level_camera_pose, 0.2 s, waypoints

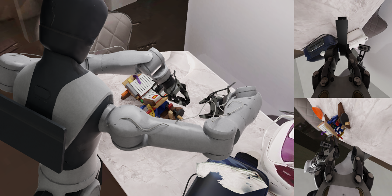R 239 1179 1065, -59 68 43, 14 61 -78, 51. L 170 1166 1097, 63 74 -24, 68 -38 62, 18. Camera 1398, 0 72 69, 100 0 0
R560795516441568543514561422051 L543792524563574476568462562018

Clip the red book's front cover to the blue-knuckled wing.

R560795516441568543514561422052 L540791528552582476570474567000
